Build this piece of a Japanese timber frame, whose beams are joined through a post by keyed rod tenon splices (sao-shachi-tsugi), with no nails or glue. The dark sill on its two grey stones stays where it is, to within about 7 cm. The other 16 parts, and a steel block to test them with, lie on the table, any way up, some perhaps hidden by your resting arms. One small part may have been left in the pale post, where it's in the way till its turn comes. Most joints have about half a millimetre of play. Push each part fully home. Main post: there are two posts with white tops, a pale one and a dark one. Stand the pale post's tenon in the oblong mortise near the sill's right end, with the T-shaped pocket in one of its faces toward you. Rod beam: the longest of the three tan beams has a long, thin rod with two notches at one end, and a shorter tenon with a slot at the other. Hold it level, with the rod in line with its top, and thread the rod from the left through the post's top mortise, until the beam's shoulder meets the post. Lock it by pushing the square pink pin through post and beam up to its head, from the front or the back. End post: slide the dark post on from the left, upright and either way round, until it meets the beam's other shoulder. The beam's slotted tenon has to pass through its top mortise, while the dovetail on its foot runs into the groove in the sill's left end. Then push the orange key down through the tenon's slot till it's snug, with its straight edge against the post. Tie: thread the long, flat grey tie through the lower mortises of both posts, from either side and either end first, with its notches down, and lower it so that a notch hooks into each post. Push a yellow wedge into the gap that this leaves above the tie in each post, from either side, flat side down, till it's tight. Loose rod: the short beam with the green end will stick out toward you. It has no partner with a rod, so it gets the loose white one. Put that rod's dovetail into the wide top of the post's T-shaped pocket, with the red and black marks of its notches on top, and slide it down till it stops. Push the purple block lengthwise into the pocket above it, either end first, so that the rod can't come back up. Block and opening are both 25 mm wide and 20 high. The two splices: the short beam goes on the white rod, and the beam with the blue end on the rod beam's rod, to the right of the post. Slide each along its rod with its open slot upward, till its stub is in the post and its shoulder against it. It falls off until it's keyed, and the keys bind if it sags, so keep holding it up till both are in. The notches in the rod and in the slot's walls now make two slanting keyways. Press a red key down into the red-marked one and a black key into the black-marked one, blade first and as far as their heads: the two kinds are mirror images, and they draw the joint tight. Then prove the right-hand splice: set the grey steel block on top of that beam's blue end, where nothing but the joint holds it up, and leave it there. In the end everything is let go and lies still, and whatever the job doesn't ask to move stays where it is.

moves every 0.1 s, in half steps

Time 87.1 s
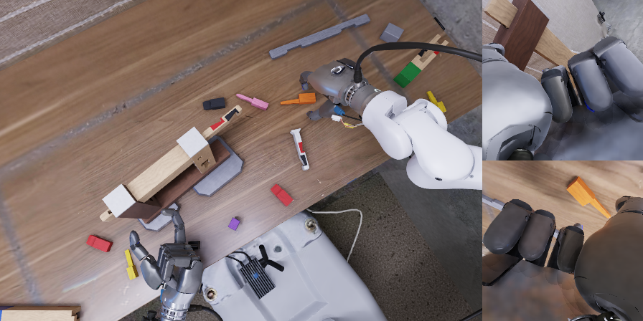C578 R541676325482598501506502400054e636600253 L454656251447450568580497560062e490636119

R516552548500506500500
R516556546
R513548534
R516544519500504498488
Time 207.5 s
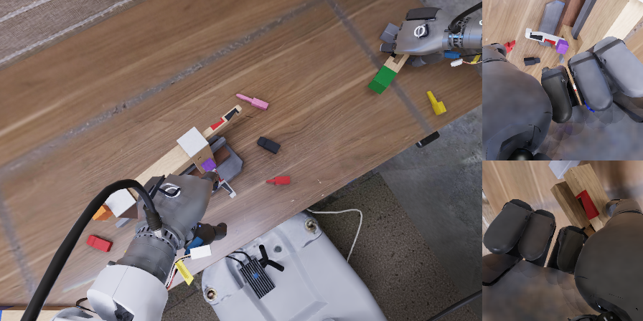C578 R593669350516596523580502440034e644591251 L486632258516598488478515596058e440604150

R384458463504482501490 L432434498490476473500
R391454466506484501490 L436434497490476471500
R388454462506484501490 L438434497490476471500e472446483
R390454462506484501490 L438434497490476471500e467438480
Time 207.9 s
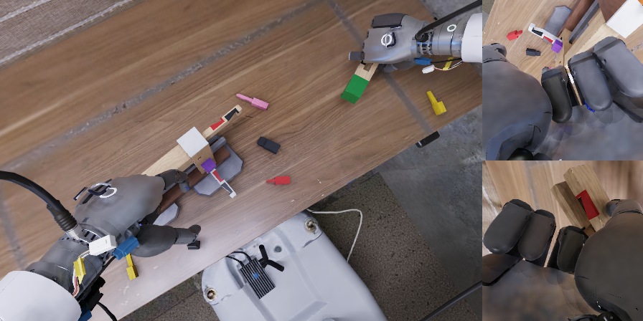C578 R572661343513595528586503449034e642595250 L476619256539590484469529590058e436598148

R389452460508484500490 L428436497491476475500
R391452457508484498490 L434436496490478473500
R392452453506484501490 L440436494490478471500
R392448453506484501490 L441434494490478469500e481448488
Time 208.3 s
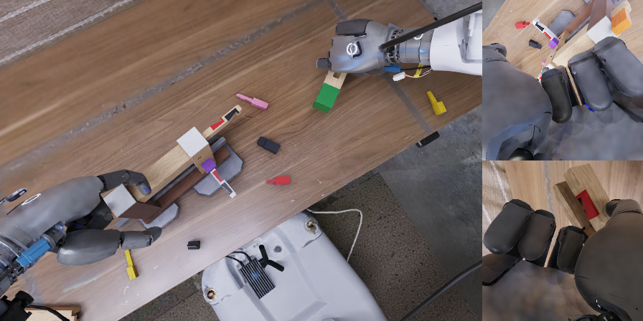C578 R554653335511594533590504457034e638597252 L466609255556581484464542583058e433592147

R396450452508484500490 L441434494490478469500e478438484
R396446450510482500490 L431438494488476474500
R397446448508484500490 L437440493488476472500
R397444448509484502490 L443438491488478470500
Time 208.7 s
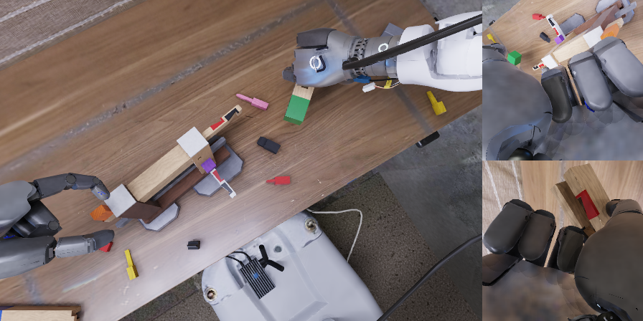C578 R532642325507592540594506468034e629601257 L454596253577563488463559572058e430581146

R399444448511484502490 L443436493490478469500e489450494
R403442445511484502490 L443434493490478469500e488444492
R402442441511484502490 L437440493488478474500
R406440442513484501490 L457450501488478472500
